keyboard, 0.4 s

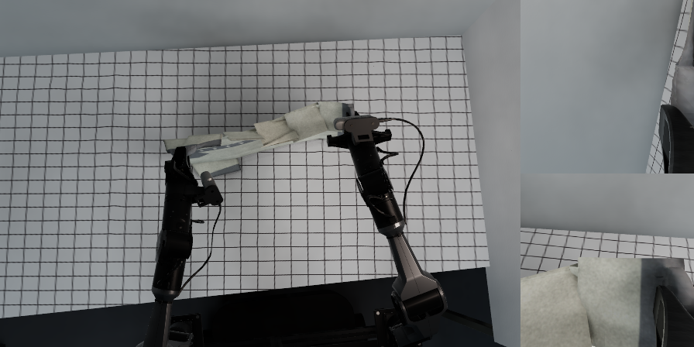R 214 1149 298, -9 58 81, 99 1 10, 12. L -178 1090 199, -1 39 92, 16 91 -38, 12. Camera 1461, 0 99 14, 100 0 0

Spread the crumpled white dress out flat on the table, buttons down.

R> a1 r4 w1 i1 x12 L> d1 r26 w13 i6 e1 j1 x12
